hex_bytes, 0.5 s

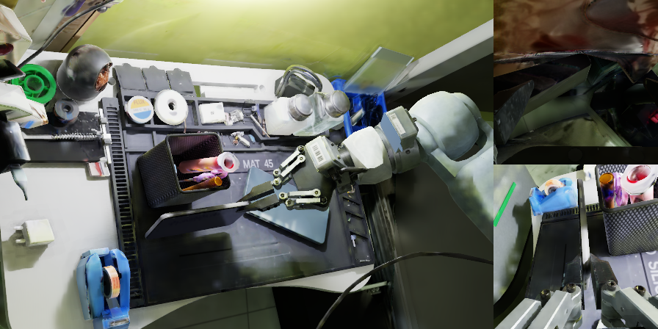R 393 627 196, -72 60 -34, -26 22 94, 9. L -403 524 204, 19 82 54, 95 -1 -32, 101. Camera 697, 51 80 33, 84 -54 0

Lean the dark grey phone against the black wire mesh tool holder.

7EF86F7DF7DE80E812FFF800800800800800800000
